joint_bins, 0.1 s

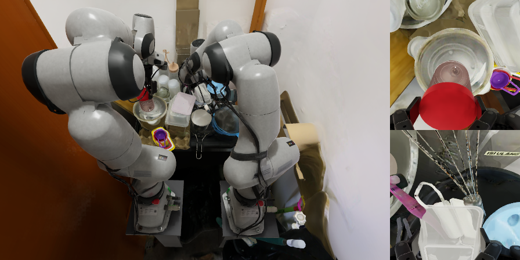R joints 26 27 -7 -115 -3 152 -3, 631 1 132, 22 -1 -97, 40 -91 10, 81. L joints -10 -13 13 -136 15 114 35, 419 270 283, -16 16 -97, -64 -77 -3, 80. Camera -309 -5 959, 60 3 -80, 2 -100 -2

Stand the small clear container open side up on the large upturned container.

128 128 128 128 128 128 128 115 128 128 128 128 128 128 128 255
